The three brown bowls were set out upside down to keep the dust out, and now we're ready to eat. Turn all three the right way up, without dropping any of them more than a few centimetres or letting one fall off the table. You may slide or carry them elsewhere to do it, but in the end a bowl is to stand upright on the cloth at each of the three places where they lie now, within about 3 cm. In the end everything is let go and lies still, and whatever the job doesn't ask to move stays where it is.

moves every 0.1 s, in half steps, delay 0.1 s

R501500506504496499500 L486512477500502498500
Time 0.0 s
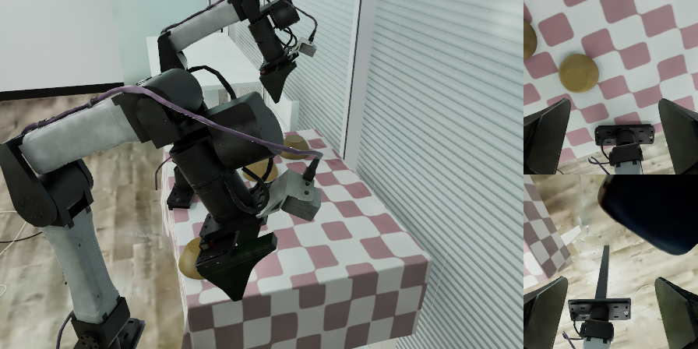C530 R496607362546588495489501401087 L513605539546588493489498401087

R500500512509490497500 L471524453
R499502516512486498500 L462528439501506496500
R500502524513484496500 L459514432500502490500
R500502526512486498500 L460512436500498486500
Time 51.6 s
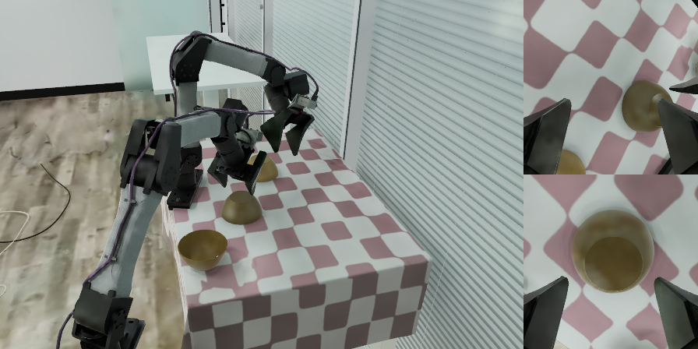C530 R485662509525586545588500452086 L518644528533559426436456437087

R499492504
R500494502
R498494502
R498494502
R498496502
R500496500
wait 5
R500512498
R502522498
R504530499
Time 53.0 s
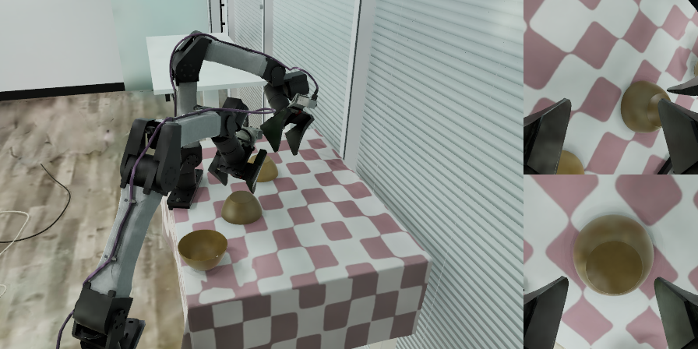C530 R485661510525585546588500453086 L518643528533559426436456437087

R503538496
R501540494496502501500
R503540494
R503542494
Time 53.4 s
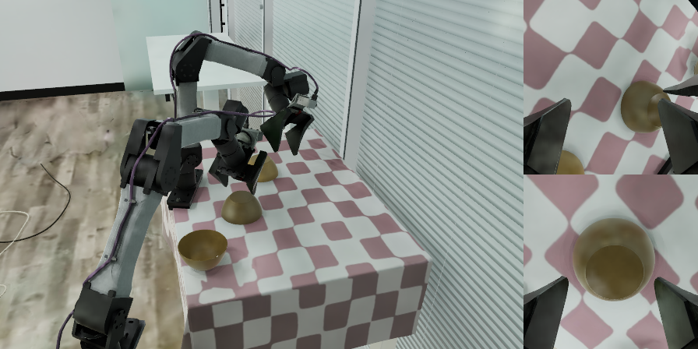C530 R485663510525584547588500453086 L518643528533559426436456437087

R503548492
R504550490493502503500
R502546490493502503500
R502544490493502503500
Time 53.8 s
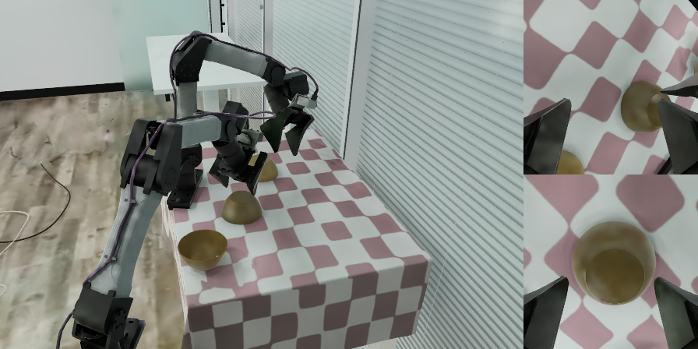C530 R485664511526584548588500453086 L518644528533559426436456437087

R502542488493502503500
R502540488493502503500
R502540488493502503500
R502538488493502503500
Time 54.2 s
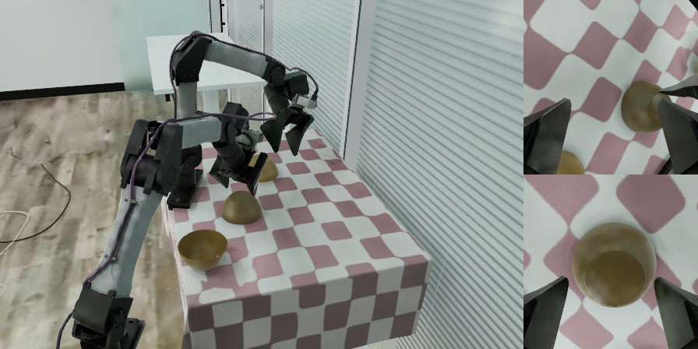C530 R486665511526584548588500453086 L518644528533559426436456437087

R502534488493502503500
R503520492
R503506496
hold
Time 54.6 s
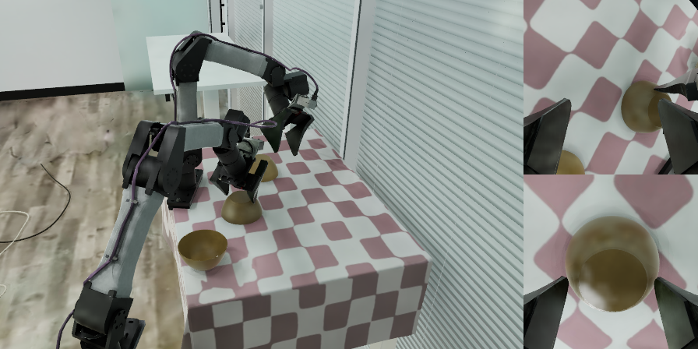C530 R486670510525586545588500452086 L518644528533559426436456437087

R500496500
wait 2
R498496500
R500496500
R500496500
R500494500
R500494500
R500494500
R500494500
R500494500
R500496500
R500496500
R500496500
R500496500
R500496500502500500460
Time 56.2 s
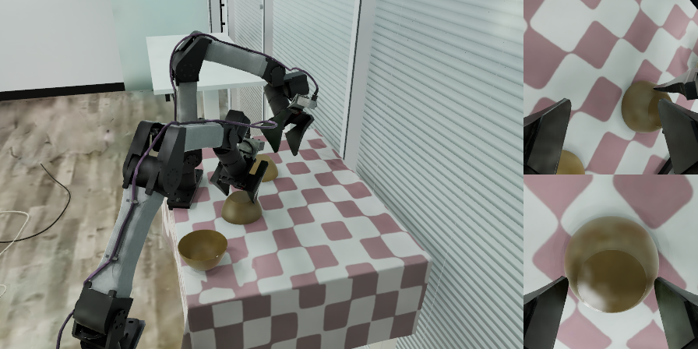C530 R486670510525586545588500452086 L518644529533559426436456437087

R500496500502500500460
R498498500500500500460
R495512495496500501460
R496508497498500502460
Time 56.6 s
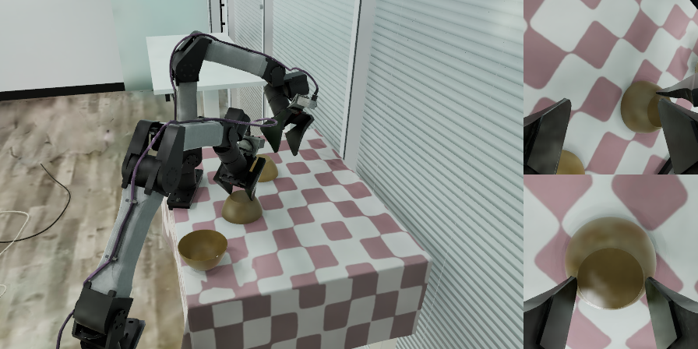C530 R486668510526585546588500452068 L518644529533559426436456437087

R496508497498500502460
R496502497
R496496497
R496486497
R496474497
R496458497
R498442502
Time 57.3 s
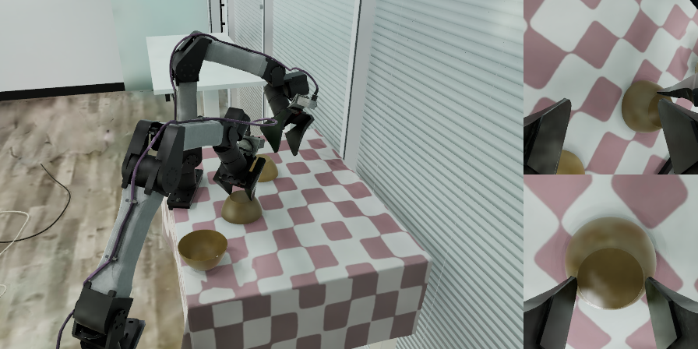C530 R486667509525585545588500452068 L518644529533559426436456437087

R503432505510502504490 L500496500496500501500
R506432503519502509490 L500490500491498503500
R511442498530504515490 L500486500487498504500
R519434497543508519490 L500482498483498505500
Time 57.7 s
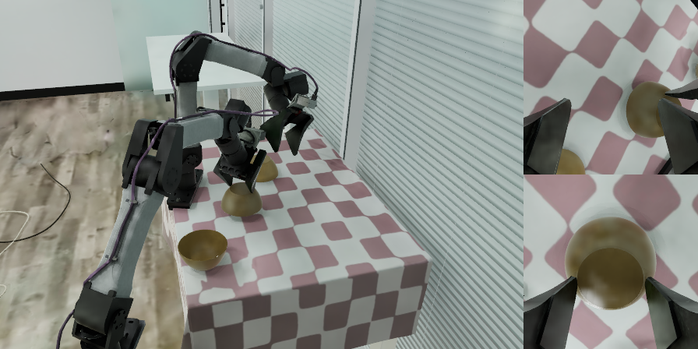C530 R486663510524585547587503451068 L518644529534559426437456436087

R533418510556508518490 L501478496479500505500
R546400530569508514490 L505476497477500506500
R557394544575506511490 L506474499475500504500
R561398545575506513490 L506472499475500504500
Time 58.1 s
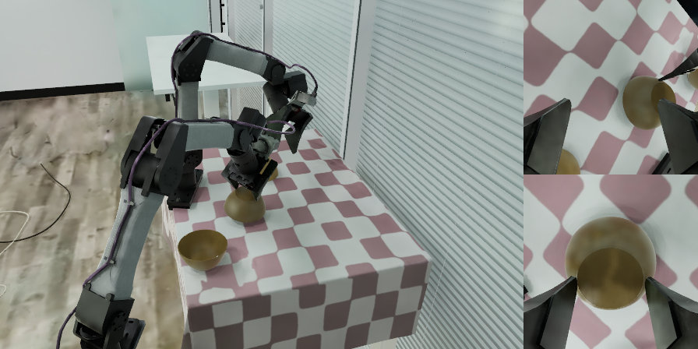C530 R492662505517579558582521447068 L518642531534555424440451437087

R570402544575504513490 L506470499475500504500
R576404541575504511490 L506466499475500504500
R582406540575502511490 L506466499475502504500
R585410539575502511490 L506466499475500504500
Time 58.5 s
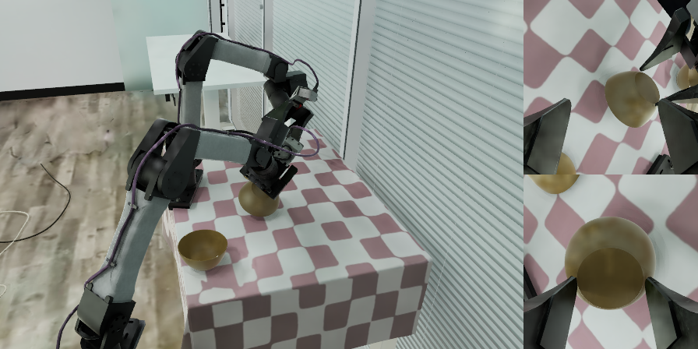C530 R504659506516563576574543449068 L519639532535550421442445440087

R587424539573502510490 L507468497475500504500
R583450534569500514490 L507468497475500506500
R579470527564498515490 L509470497475500506500
R577470525564498515490 L509470495473500506500
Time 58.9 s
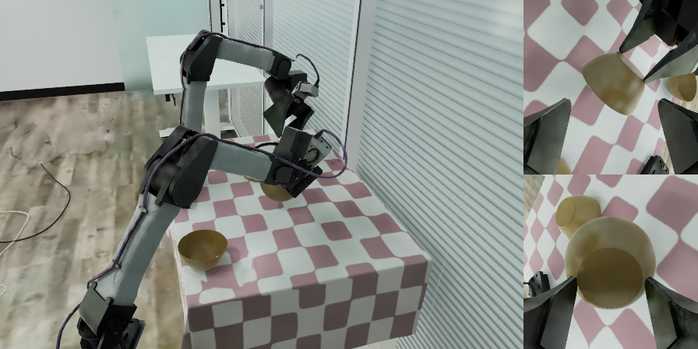C530 R519652508518539590567563460068 L520636534535545418443440443087

R573452524567500511490 L507472493473500506500
R571434526570500508490 L508472491473498506500
R563418525570502504490 L510474489473498506500
R556414519573502502490 L510476488473498506500
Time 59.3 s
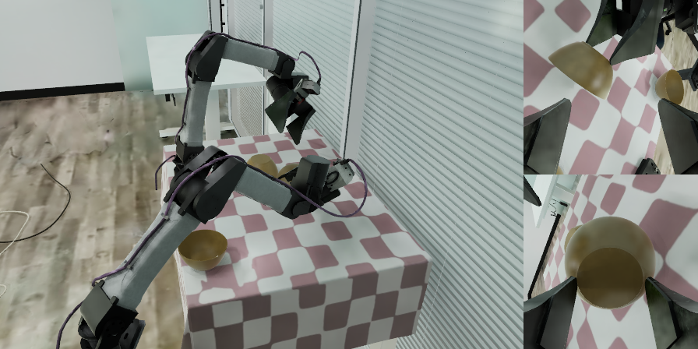C530 R531658509520519596555579473068 L521634534535539415445435448087

R542418513570504504490 L513480486475498504500
R535426510570504504490 L513482484475496504500
R523428506568504505490 L516486478479496505500
R520428501568508505490 L517492470481498505500
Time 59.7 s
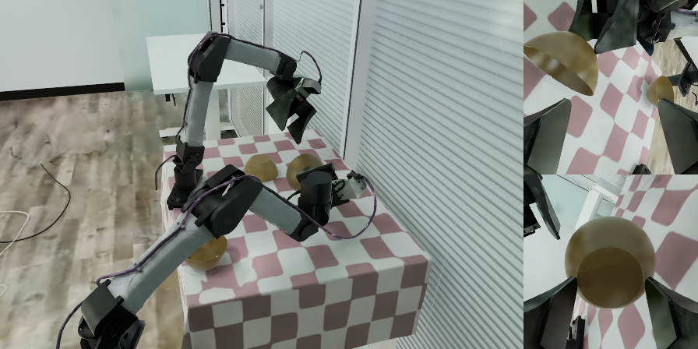C530 R537656511523494597547588494068 L522633533536533413446431452087

R515428496553508501490 L523502457485498504500
R509428495539506494490 L525504445488500502500
R505430497528504491490 L525498447490502498500
R504436499522504488490 L528486456493500493500
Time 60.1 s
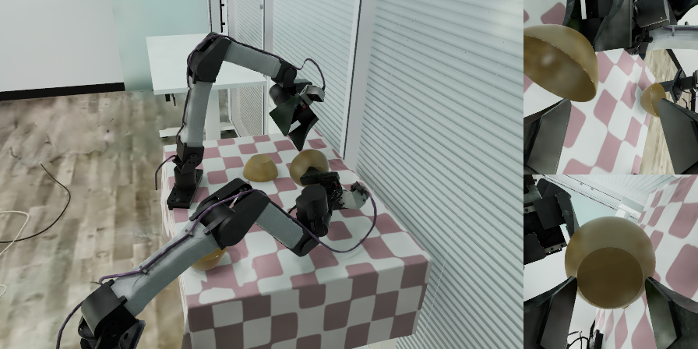C530 R539654511526479594541591509068 L524636528536531412451426454087

R504450501516504489490 L526486464493500493500
R504458501514504488490 L522488465493500493500
R504466501512504490490 L519486469493502493500
R502480498507504493490 L515486472495502493500
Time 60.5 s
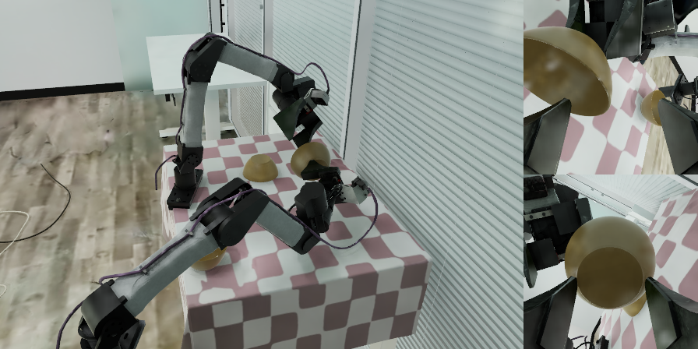C530 R540649511526472592544589514068 L526637524537530412451426454087

L515484474495502493500
R502508500 L511486473495504493500
R500512500 L511488471495504493500
R500512500 L508488475497504493500
